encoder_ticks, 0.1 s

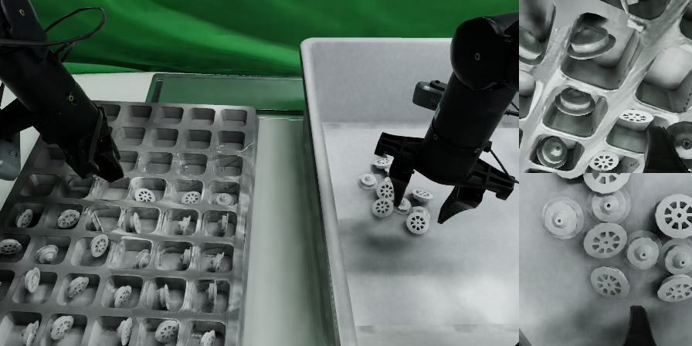R joints 20 114 -88 2 65 44, 379 -161 64, 2 3 -100, -41 -91 -4, 47. L joints -3 116 -90 -17 62 -106, 426 228 72, 9 -26 -96, 93 36 -1, 25. Camera 29 33 509, 66 1 -75, 2 -100 1
2276,3340,1050,2071,2791,2547,47,2014,3372,1020,1859,2750,843,25

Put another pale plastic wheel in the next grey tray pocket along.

2275,3351,1050,2061,2794,2556,48,2014,3374,1015,1868,2753,840,5
